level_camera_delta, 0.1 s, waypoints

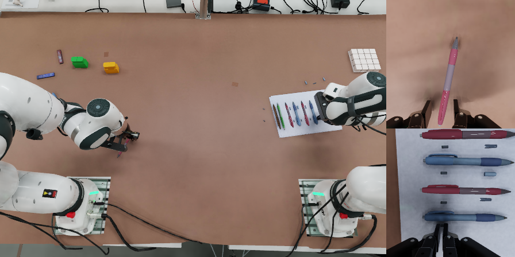R 610 1018 398, -1 100 0, -14 0 99, 8. L -293 1023 298, 1 100 0, -97 1 24, 36. Camera 1038, 0 95 32, 100 0 0

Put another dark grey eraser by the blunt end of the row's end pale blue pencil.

R500498502500501500492 L500501501500501500501
